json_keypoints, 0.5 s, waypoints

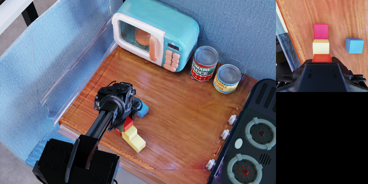R 248 90 79, 1 1 -100, 98 -21 1, 29. Camera -14 -125 870, 39 26 -88, 55 -83 0
{"arm": {"points": [246.4, 88.8, 199.4, 224.0, 95.3, 79.2, 272.0, 84.9, 79.7]}}

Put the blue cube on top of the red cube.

{"arm": {"points": [247.4, 89.9, 200.6, 213.7, 98.3, 80.4, 282.7, 83.4, 80.7]}}
